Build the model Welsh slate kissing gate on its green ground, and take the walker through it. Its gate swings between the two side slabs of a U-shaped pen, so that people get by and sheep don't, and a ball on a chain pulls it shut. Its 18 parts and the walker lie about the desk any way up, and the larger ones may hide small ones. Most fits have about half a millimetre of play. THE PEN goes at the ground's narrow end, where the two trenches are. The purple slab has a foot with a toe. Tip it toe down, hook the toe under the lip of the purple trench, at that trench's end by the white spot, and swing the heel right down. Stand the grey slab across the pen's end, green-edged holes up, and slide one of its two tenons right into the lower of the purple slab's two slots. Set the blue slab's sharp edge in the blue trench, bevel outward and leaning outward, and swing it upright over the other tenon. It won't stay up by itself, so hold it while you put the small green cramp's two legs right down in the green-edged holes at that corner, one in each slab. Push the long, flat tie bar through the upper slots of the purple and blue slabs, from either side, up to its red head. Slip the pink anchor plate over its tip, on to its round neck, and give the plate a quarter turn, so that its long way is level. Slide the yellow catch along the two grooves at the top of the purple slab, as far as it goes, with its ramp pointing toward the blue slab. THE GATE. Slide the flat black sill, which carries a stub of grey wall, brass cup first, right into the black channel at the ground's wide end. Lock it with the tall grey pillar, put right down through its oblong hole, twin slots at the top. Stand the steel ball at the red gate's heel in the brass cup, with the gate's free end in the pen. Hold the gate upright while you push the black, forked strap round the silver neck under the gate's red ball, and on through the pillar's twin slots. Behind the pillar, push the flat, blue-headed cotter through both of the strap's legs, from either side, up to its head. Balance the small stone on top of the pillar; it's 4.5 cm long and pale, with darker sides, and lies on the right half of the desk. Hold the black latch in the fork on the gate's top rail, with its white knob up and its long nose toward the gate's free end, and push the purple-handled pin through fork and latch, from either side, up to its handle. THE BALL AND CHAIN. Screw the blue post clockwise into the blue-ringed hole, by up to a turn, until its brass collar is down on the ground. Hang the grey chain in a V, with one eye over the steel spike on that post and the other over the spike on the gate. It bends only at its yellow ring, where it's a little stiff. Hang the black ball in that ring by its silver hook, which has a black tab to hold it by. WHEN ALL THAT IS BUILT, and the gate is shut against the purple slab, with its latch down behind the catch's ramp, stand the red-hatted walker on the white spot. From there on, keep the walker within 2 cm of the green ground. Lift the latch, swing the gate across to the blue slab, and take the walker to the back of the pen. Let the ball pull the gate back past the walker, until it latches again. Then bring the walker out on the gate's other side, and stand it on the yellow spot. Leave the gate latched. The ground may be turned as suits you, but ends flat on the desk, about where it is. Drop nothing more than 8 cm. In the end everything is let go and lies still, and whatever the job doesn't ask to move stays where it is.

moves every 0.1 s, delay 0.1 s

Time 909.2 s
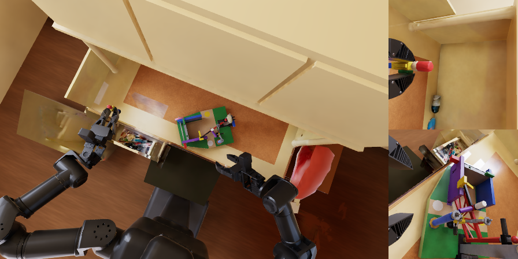C583 R535749241446574541582536544069e595704145 L408721302526527593596500473018e346667184

R501516497497499502500 L510497491501501500490
R501516498497499501500 L511497490
R500515498497498501500 L510497490e502492499
R500515497497498501500 L511497490499501500490e502492500
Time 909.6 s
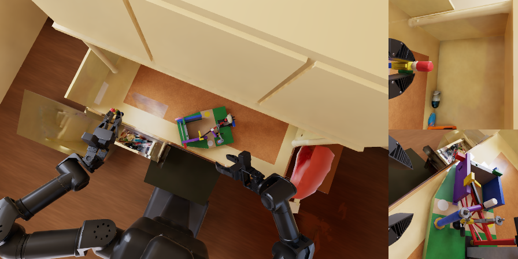C583 R535754240443574537580539545069e595705146 L412719298527526593596500472018e346666183

R501515497497499501500e500499501 L511499490
R501514498497499501500e500498502 L511498490500501500490
R503513500498499501500 L511498490
R503512501498499501500 L511499491
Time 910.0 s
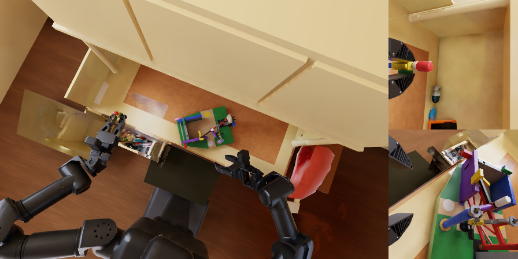C583 R535760239441574532578542546069e594705147 L417718294528526592596500471018e347664183

R501512499497498501500 L511499491499501500490
R501513499497498501500 L512499490
R501512500 L511498490
R501512500498499501500 L512499491500501500490
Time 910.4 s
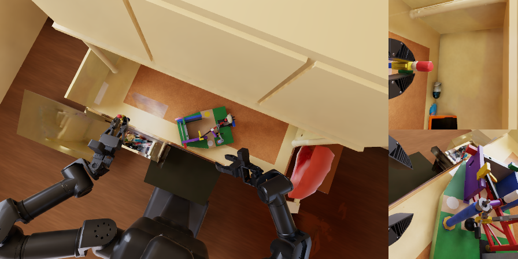C583 R536764239440574529577544546069e593706149 L421717290529526592595500470018e347664183

R501510499 L513499491
R501508500 L513499491
R501506500 L513499491500502500490
R500507499498499500500 L513500491
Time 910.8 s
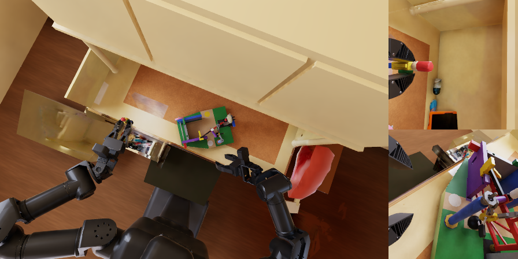C583 R536767240439574527576545546069e593707150 L426716287530526592595500469018e347664184

R500508499 L512500491
R501506500 L514500491
R502506500 L514499491500501499490
R501507500499500501500 L513500491
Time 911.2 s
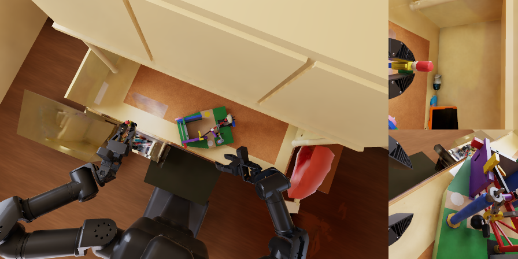C583 R536770240439575526576546547069e592708150 L431715284531526592595500468018e347665185

R500505499 L513500492499501500490e502499507
R500503499 L514501492e502500508
L514501492500502500490
L514501491
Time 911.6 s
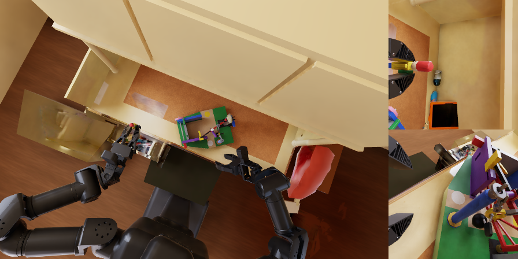C583 R536771240438574525575547546069e592708151 L436715280532526591594500467018e347666188

L513501492
L514500492
L514500492
L514500492499502500490
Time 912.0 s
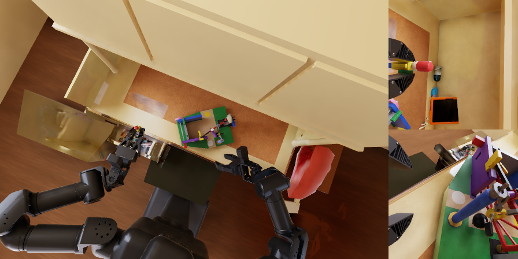C583 R536771240438574525575547546069e592708151 L441715277532526591594500467018e347669191

L514501492
L513500493
L515500493
L515500493500501500490
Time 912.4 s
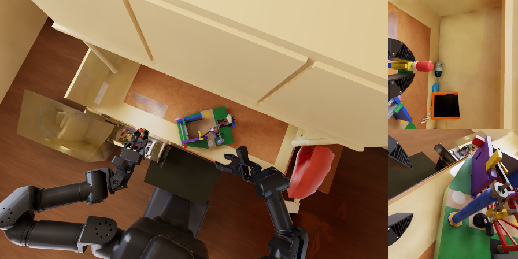C583 R536771240438574525575547546069e592708151 L446715275533526591594500465018e348673195

L515500493
L514501493500502499490
L514501493
L513502493
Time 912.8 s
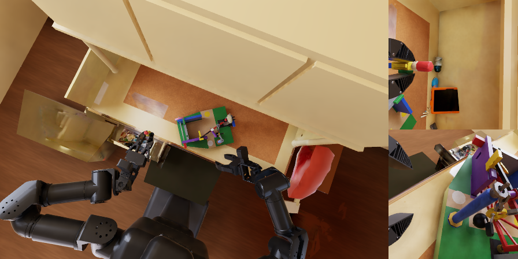C583 R536771239438574525575547546069e592708151 L452714272535526590593500464018e349678201

L515501493
L515501493500501500490
L515501494
L515500494500502500490
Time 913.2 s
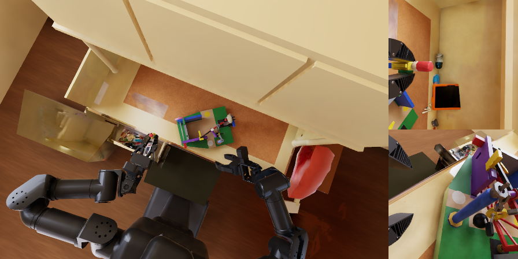C583 R536771239438574525575547546069e592708151 L457715269535526590593500464018e352685206

L515500495
L514501495
L514501495
L514500495
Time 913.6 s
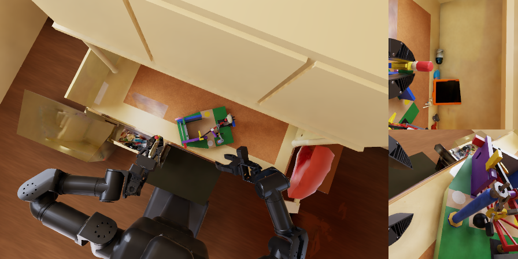C583 R536771239438574525575547546069e592708151 L463716267536526589593500462018e355691212

L514501495500501499490
L515502496
L514503496500501500490
L514503496
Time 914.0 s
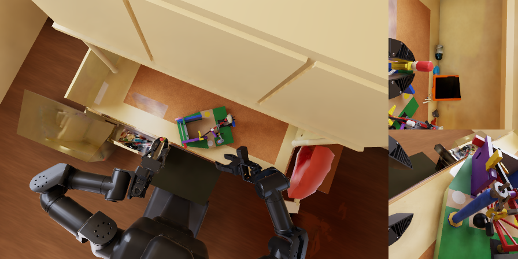C583 R536771239438574525575547546069e592708151 L469716265537526589592500461018e360698217

L514503496
L515503496500501500490e514521507
L515503496e513521505
L513504496499501500490
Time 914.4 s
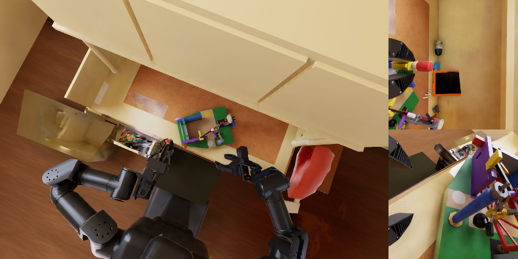C583 R536771239438574525575547546069e592708151 L475717263538525589592500460018e366705222

L514504496
L514503498
L515504498500501500490
L514504497
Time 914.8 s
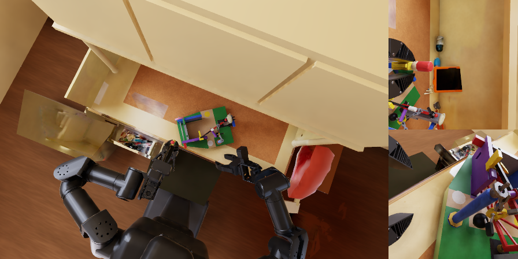C583 R536771239438574525575547546069e592708151 L480718262539526588591500459018e373712225

L514504497500501500490e514517502
L515504497e515518501
L514505497499501500490
L514505497
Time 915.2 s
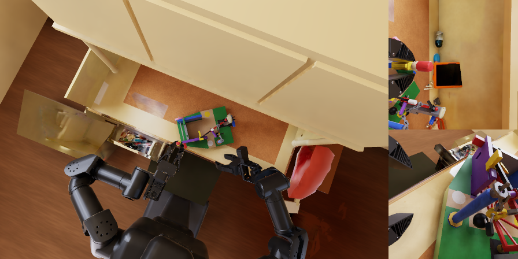C583 R536771239438574525575547546069e592708151 L486719261541525588591500458018e379718226

L513506498
L514506499500501500490
L514506499e513516497
L514506498e514517496
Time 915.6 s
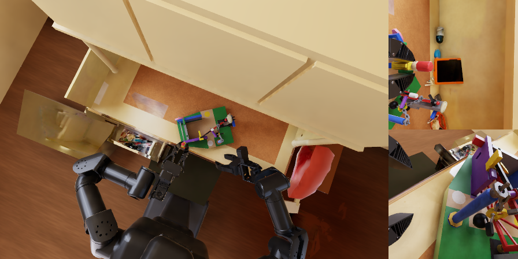C583 R536771239438574525575547546069e592708151 L492721260542525587590501457018e385722228

L514507498499501500490
L514507499
L514507499500501500490
L514506498
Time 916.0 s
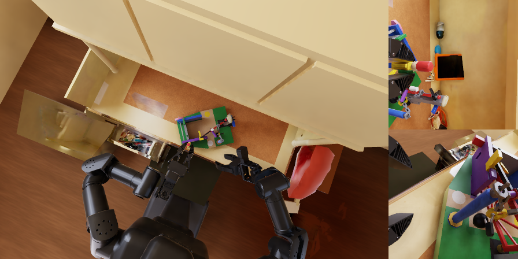C583 R536771239438574525575547546069e592708151 L497723260543525587590500456018e391728227

L514507499499502500490e512515493
L513507500e511517491
L511509501
L513509500
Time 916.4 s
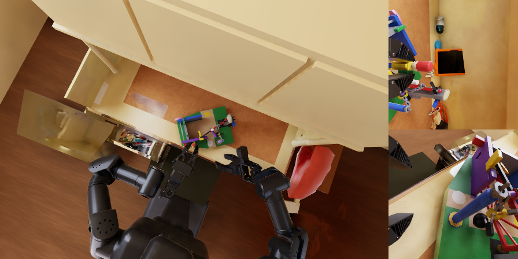C583 R536771239438574525575547546069e592708151 L503725260544525586589500454018e396733225

L514510499500501500490
L514510499e511514490
L513510499499502501490e512516488
L512510499
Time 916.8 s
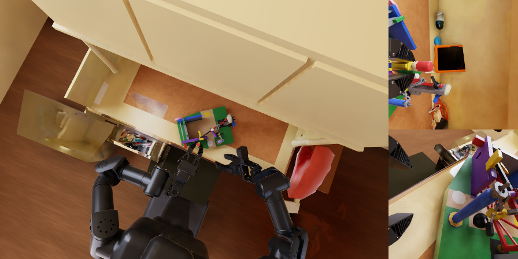C583 R536771239438574525575547546069e592708151 L508728260545525586588501453018e400736223

L511509501
L512511501500501500490
L512512501e508512488
L511512501499501500490e509514486
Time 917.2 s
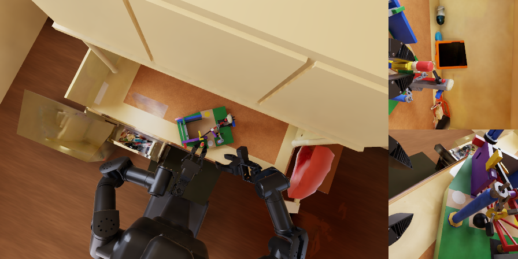C583 R536771239438574525575547546069e592708151 L513731260547524585588501452018e404740221

L511513500
L511512501499501500490
L512512500
L511511501e508509489
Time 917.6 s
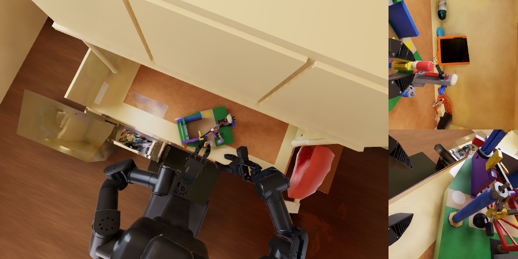C583 R536771239438574525575547546069e592708151 L518735261548525584587500451018e407743217

L510512501500502500490e506510487
L507515501
L505515502
L507512500
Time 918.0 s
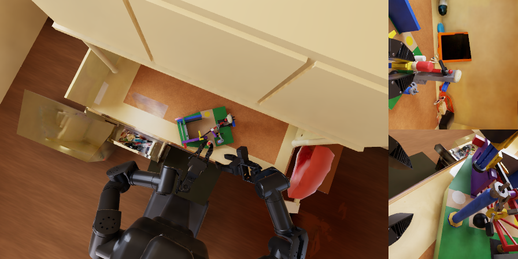C583 R536771239438574525575547546069e592708151 L521739262549524584586501449018e409746214

L506511500
L506511500499501500490
L505510500e502506491
L504509500e503506491
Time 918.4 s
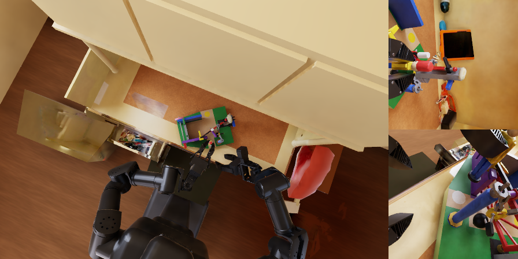C583 R536771239438574525575547546069e592708151 L524743263550524583586500449018e410747213

L503509500
L503507500499501500490
L504506499
L502506499
